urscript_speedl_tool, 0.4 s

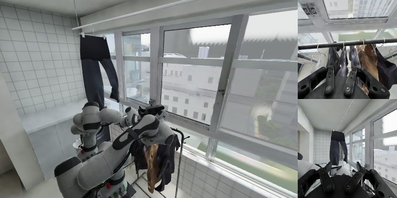R -25 382 862, -40 -17 90, 91 0 41, 88. L -33 771 1246, 47 73 49, 71 1 -70, 50. Camera 2101, 0 35 94, 100 -1 0

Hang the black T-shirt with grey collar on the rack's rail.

speedl(in_tool([0.000, 0.000, 0.000, 0.00, 0.00, 0.00]), a=5) # right
rq_move(0) # right
speedl(in_tool([0.000, 0.000, -0.010, -0.02, 0.01, 0.01]), a=5) # left
rq_move(110) # left
